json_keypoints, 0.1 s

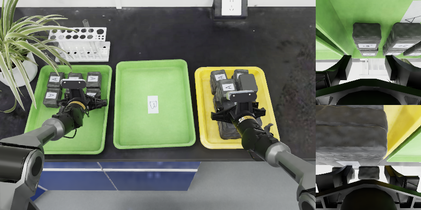R 401 -221 123, 81 9 -58, -11 99 0, 72. L 453 269 77, 76 1 -65, -1 100 0, 62. Camera -25 6 896, 48 1 -88, 2 -100 -1
{"right": {"points": [304.0, -231.5, 192.2, 406.0, -266.8, 122.5, 396.4, -175.5, 122.6]}, "left": {"points": [361.9, 267.9, 154.8, 452.4, 310.5, 76.8, 453.4, 228.1, 76.5]}}

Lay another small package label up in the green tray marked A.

{"right": {"points": [319.0, -225.6, 197.0, 422.6, -253.9, 130.1, 413.5, -174.6, 130.1]}, "left": {"points": [360.6, 267.2, 155.7, 449.6, 309.4, 75.7, 450.7, 227.2, 75.9]}}
